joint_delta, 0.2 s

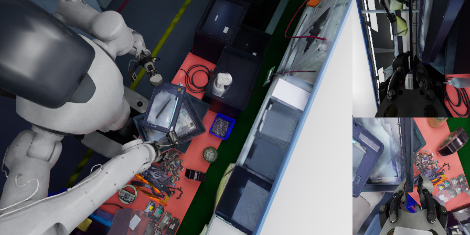R joints 51 -70 -48 -122 41 17 29, 337 -41 238, 19 25 -95, 80 -60 0, 25. L joints 160 -83 -115 -129 148 34 52, 160 236 252, 82 -57 -3, -2 1 -100, 7. Camera 417 -51 1098, -11 21 -97, 88 47 0

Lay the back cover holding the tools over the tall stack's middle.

R500500500500500500500501 L503490488494479502524493
